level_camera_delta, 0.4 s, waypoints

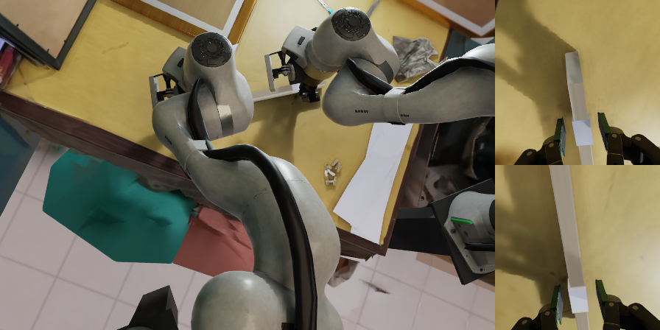R 301 980 353, 1 100 0, -25 0 97, 46. L 50 982 286, 0 100 0, -25 0 97, 46. Camera 1014, 17 98 14, 99 -17 0

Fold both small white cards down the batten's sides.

R501479499500500500504 L501479499500501501504
